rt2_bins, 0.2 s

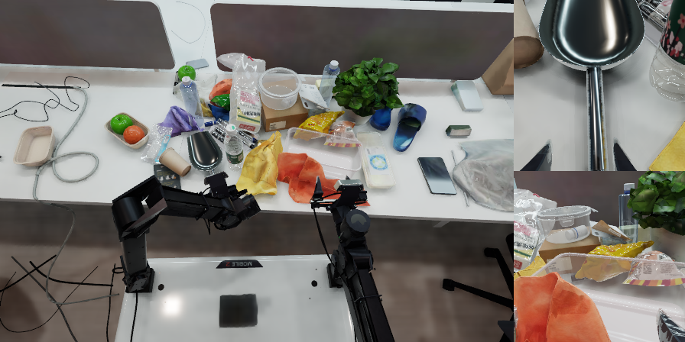R 246 -284 168, 100 7 -3, 6 -99 -10, 88. L 285 80 59, 82 31 -48, 36 -93 0, 38. Camera -185 -37 925, 53 -2 -85, -3 -100 1

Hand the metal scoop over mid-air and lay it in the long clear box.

0 128 128 128 128 128 128 0 126 126 125 129 127 128 146
